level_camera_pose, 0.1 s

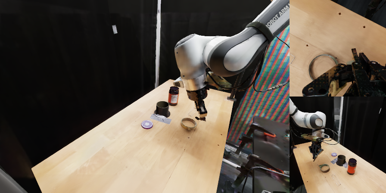R 260 347 423, 36 93 -3, -14 2 -99, 8. Camera 469, 0 49 87, 100 1 0
R565587356536593497486502401008

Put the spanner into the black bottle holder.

R551586374524597496479501402000
